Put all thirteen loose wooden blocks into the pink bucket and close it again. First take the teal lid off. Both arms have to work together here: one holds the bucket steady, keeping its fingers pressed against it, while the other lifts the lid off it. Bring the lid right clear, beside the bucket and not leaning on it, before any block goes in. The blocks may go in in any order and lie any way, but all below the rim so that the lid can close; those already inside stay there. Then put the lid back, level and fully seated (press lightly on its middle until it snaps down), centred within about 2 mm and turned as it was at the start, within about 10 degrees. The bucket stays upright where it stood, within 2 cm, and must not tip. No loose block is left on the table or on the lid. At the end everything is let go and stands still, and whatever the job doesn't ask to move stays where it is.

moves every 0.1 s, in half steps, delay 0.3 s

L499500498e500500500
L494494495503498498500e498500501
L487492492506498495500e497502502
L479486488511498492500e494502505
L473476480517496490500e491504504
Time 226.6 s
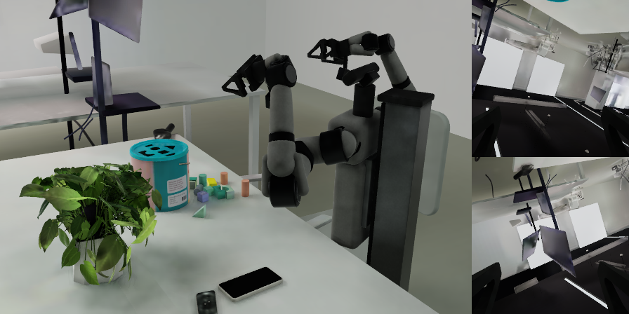C520 R570591747423536553437470429089e655642739 L496590646424536554455531416089e530641568

L466472478521496487500e489504505
L460472475523496484500e488504507
L456472473524496482500e486504508
L452472471526496481500e484504512
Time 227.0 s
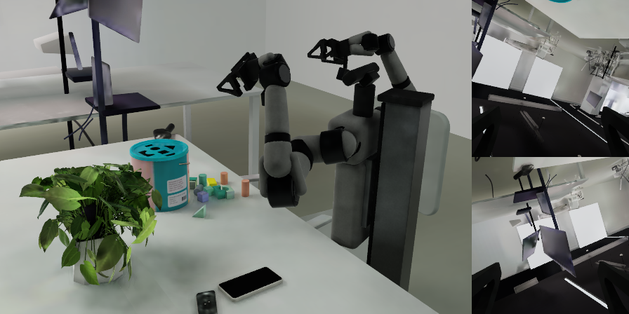C520 R570591747423536553437470429089e655642739 L491589644426537556458538418089e529642569

L444474471529496479500e482504513
L439476470531496475500e479504515
L436480473530498473500e477504516
L432484478532498472500e474502519
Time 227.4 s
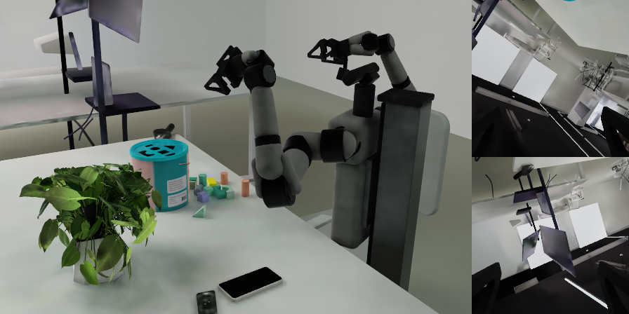C520 R570591747423536553437470429089e655642739 L481585640430539559466556424089e526642571

L428490483530498470500e474502522
L424496491529500469500e472500526
L423502499530500466500e468496528
L425506510528502464500e468496531
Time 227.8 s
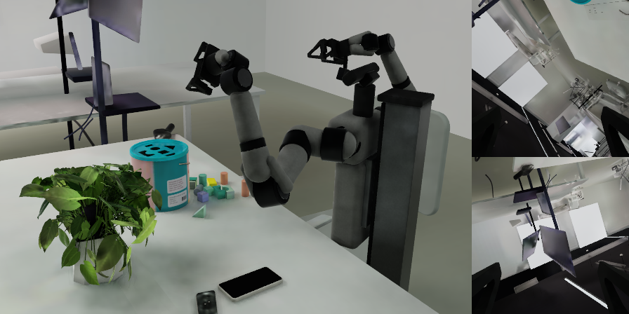C520 R570591747423536553437470429089e655642739 L467584636437541566481575436089e522643574

L428514523526504464500e468492534
L430520536520504463500e468490538
L435526550517504463500e468486541
L443530564515506462500e469484542
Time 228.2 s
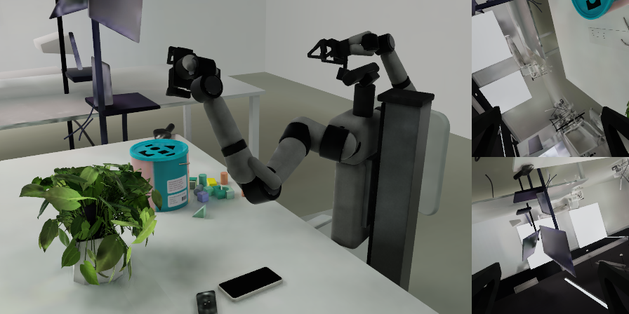C520 R570591747423536553437470429089e655642739 L453587637447543573500586449089e517643579

L452534577510508463500e470480547
L462538590506508464500e471476548
L471540600501508464500e472472550
L483542606497508465500e476468552
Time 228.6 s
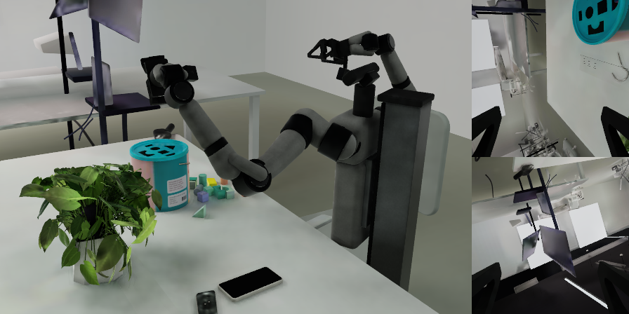C520 R570591747423536553437470429089e655642739 L439595648463548579523588457089e510641587

L496544610492508469500e479464553
L508544613487508472500e482462553
L516548610482506476500e486458555
L525550606477506479500e490456554
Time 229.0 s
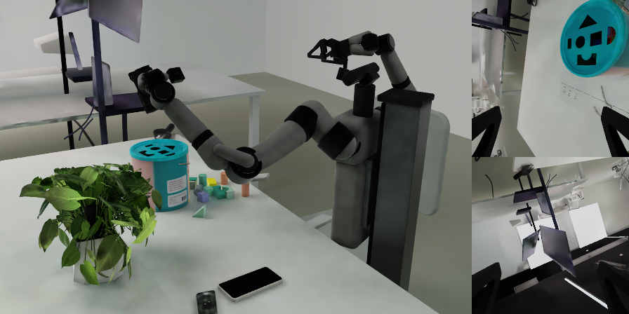C520 R570591747423536553437470429089e655642739 L432610671485559579545576453089e505635598

L531550596475504483500e494454554
L534548587473502487500e498454551
L534550574471500491500e502452550
L532550561468500494500e505452548
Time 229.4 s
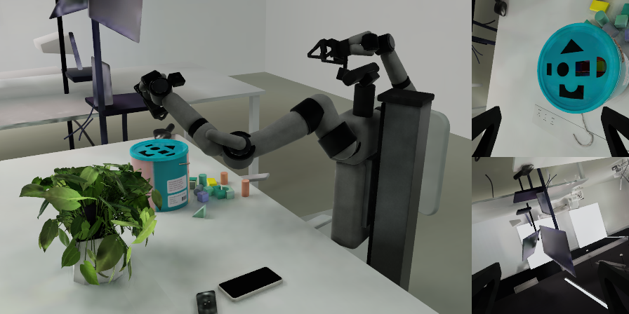C520 R570591747423536553437470429089e655642739 L436624692500572569555558440089e502628608

L529546546466498498500e508452549
L526542533465496503500e512454543
L524536522466496508500e513456538
L515532511467494509500e516458535
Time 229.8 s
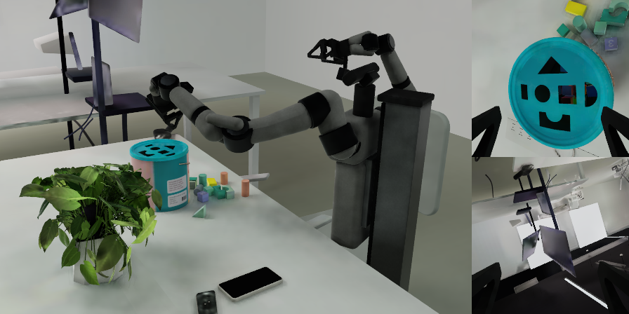C520 R570591747423536553437470429089e655642739 L443639706506586551558538428089e502619617

L506526501468492511500e518458534
L500520493469492512500e518460531
L496512488473492514500e520464527
L493504483475492516500e519466523
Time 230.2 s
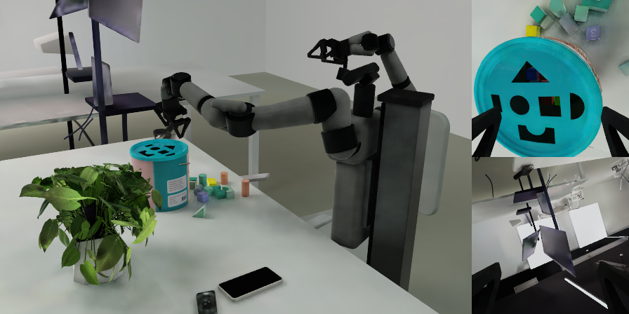C520 R570591747423536553437470429089e655642739 L447649709502596527559521422089e505611625

L486498481477492516500e518470521
L484492482482492516500e517474520
L487490482483492515500e516476515
L487488485486492515500e514480512
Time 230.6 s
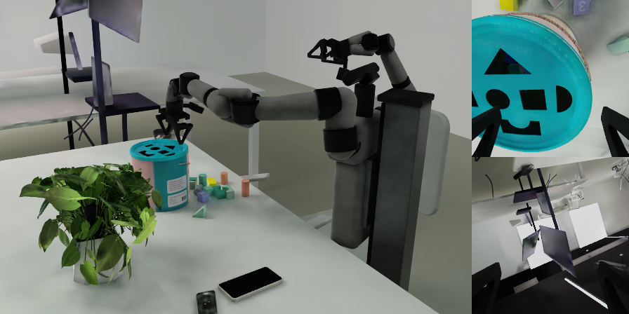C520 R570591747423536553437470429089e655642739 L446654705492599507561510422089e508605630

L489488488489494513500e511484512
L490488490493496508500e509488509
L491490494496496505500e506492505
L496492498e502494503
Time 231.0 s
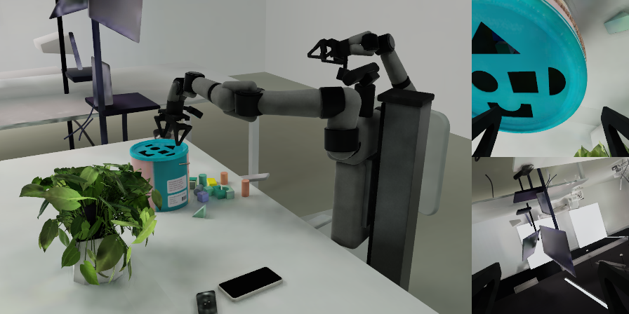C520 R570591747423536553437470429089e655642739 L444655702484599495564507423089e510602632

L500494500
L500494500
L498492501
L498494501
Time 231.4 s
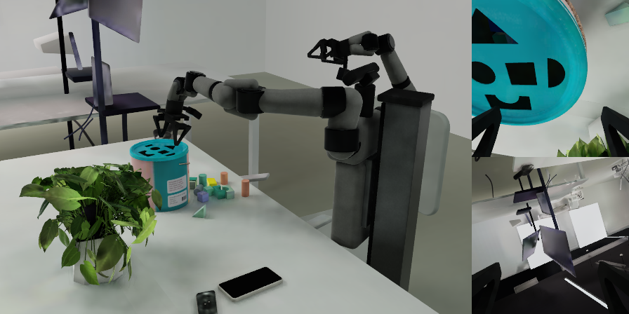C520 R570591747423536553437470429089e655642739 L443654700481598491565506424089e511600633

L501494502
L500496500
hold
hold
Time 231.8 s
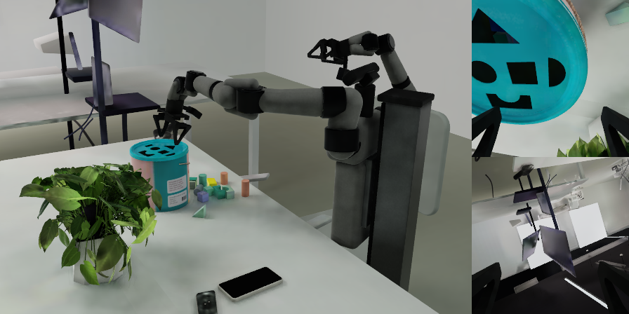C520 R570591747423536553437470429089e655642739 L443653700480598492565507424089e512600633

hold
Re500500500
R498500504494498502500e500502500
R493502508488496504500e498506501
R488502511481492509500e497510502
R488498514475490513500e497514502
R487496519470490517500e495516504
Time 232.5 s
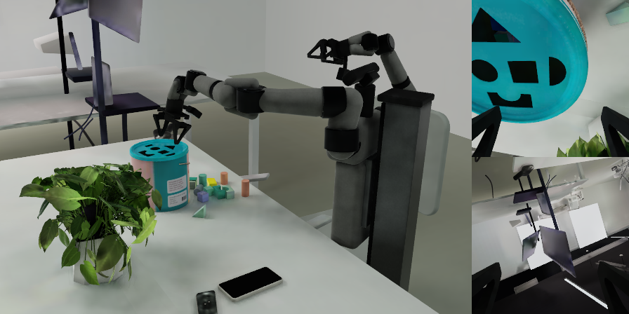C520 R570591747423536553437470429089e655642739 L443653701480598492565507425089e512600633

R483494525466490518500e494518505
R483494527463488520500e492520503
R481492531459486525500e491524504
R479492535454486529500e488528504
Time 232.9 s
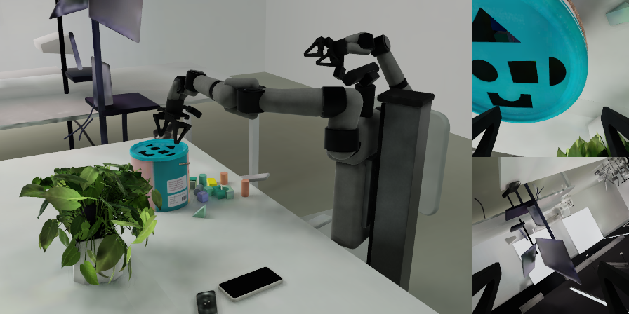C520 R567593750418540541443455431089e655644739 L443653701480598492565507425089e512600633

R476492542450486529500e486530505
R475492548448488533500e484530505
R473494554446488534500e481532504
R471498558443488534500e478534504
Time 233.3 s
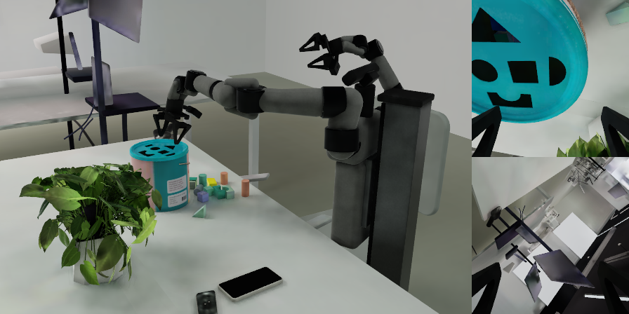C520 R561593757408535518461425447089e652649740 L443653700480598492565507425089e512600633

R467500564440490536500e474534504
R462506567438492538500e471536504
R457518571437494536500e468536504
R451528573438494533500e464536502
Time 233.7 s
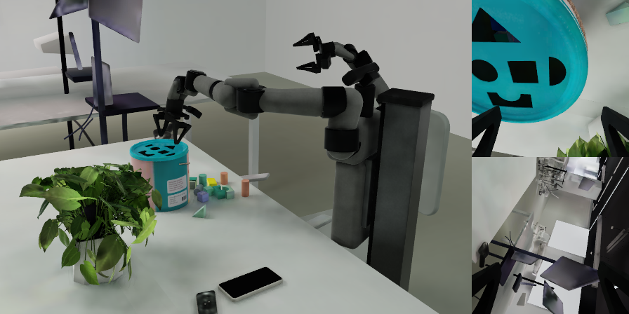C520 R554594768401517499484403481089e648656741 L443653700480598492565507425089e512600633

R443538568436496532500e460536502
R436548564434498528500e458534501
R426560554436498524500e454532499
R416570541438498520500e453532497
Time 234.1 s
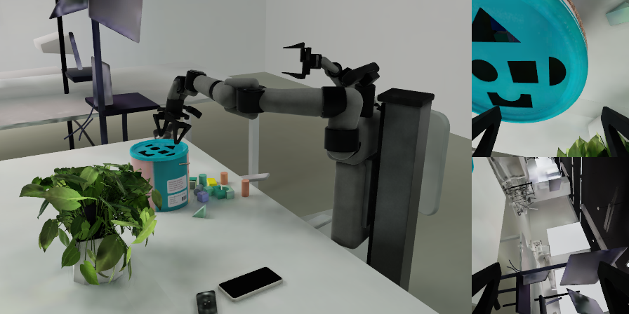C520 R543601782401491492506404526089e642663742 L443653700480598492565507425089e512600633

R408578527439500515500e449530495
R403586509441500511500e450528492
R396592489443500507500e448524493
R392596470447498502500e449522491
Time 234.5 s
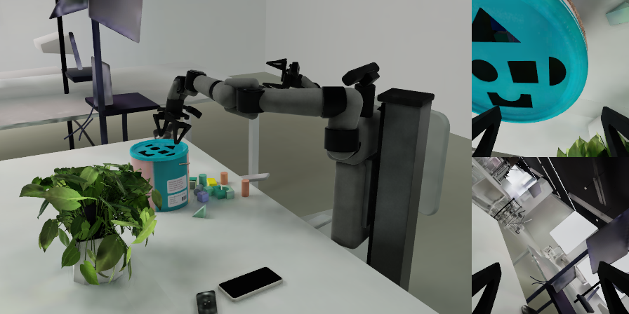C520 R528614791403476497517424562089e634669742 L443653700480598492565507425089e512600633

R392594450450498497500e446518490
R393590432455496493500e447516489
R398586414460494489500e449512488
R407582402466496488500e451510487
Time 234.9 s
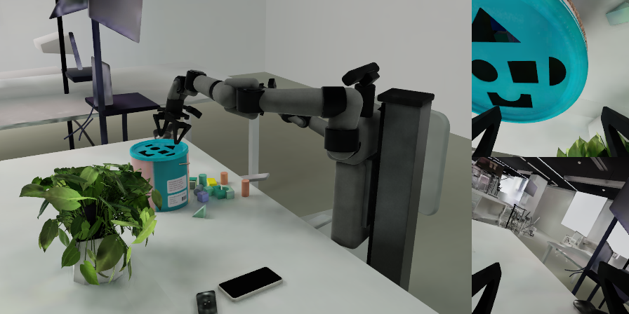C520 R503638787404475508518460590089e623675739 L443653701480598492565507425089e512600633

R415574391472494486500e452508485
R427570383475492483500e455506486
R438562382480494483500e458502486
R448556382485492483500e461502487
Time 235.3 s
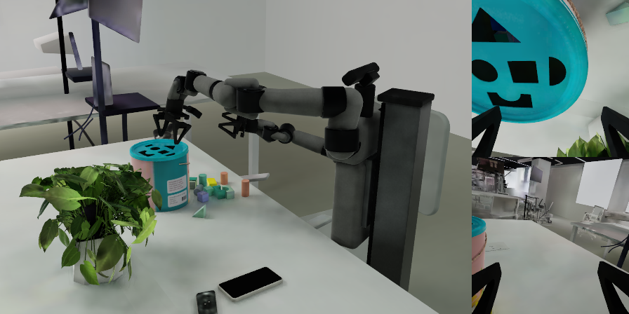C520 R485655771402485510512482598089e614678737 L443653701480598492565507425089e512600633

R459548386488492484500e463500487
R469544396493494483500e469498488
R477536403495492486500e472498488
R484528417496494488500e476498490
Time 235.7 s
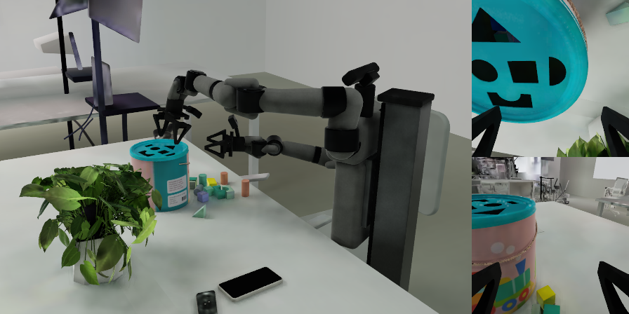C520 R472670744400498504504496600089e606679734 L443653701480598492565507425089e512600633

R489524431499496488500e480498493
R493518443499496491500e482498493
R495514462501496494500e488498497
R497508480e493498498
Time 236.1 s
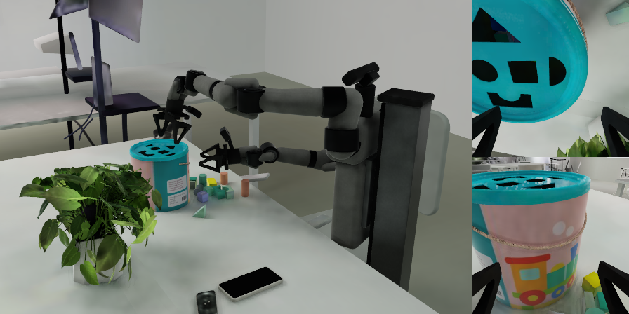C520 R467679722401510498498500600089e600679731 L443653701480598492565507425089e512600633

R499504496e497498500
hold
hold
hold
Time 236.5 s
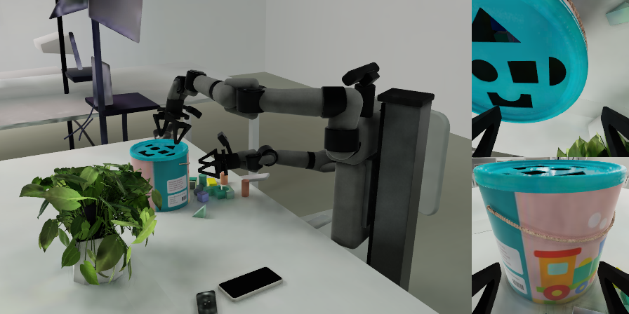C520 R467681715401513495495500600089e598679731 L443653701480598492565507425089e512600633

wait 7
R484516499 L495524506500500500460
R469530498 L491548514500500500460
R456528495 L492568516500500500460
R451516491e461518459 L494574512499500498474
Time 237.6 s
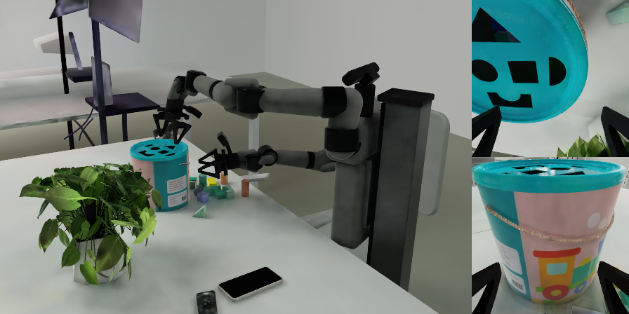C520 R467681715401514496496500600089e598679731 L443653701480598492565507425089e512600633

R460500492e469518461 L496554505500500500490
R472498496 L498542501e501508512
R489504495 L501522502e504500509
R497504500 L501504504
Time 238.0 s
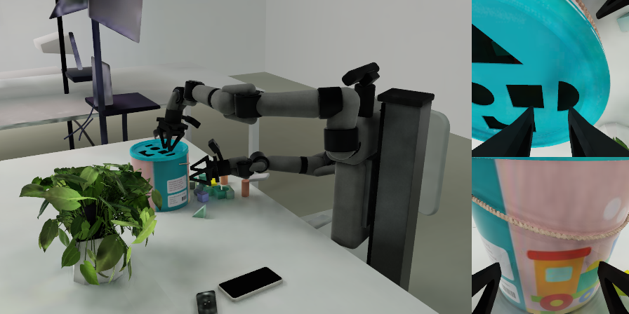C520 R458687715401514496496499600089e591680725 L441664703480597491566507425029e510605637

L499492506
L500496503
L501496504
L501496504
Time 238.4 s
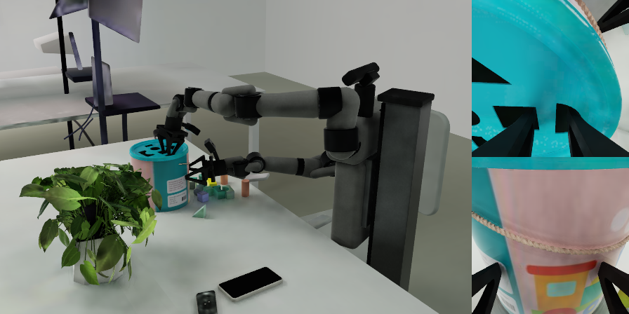C520 R456687714401514496496500600089e589681723 L441669702480597490566506425028e510606638

L501496504
hold
hold
hold
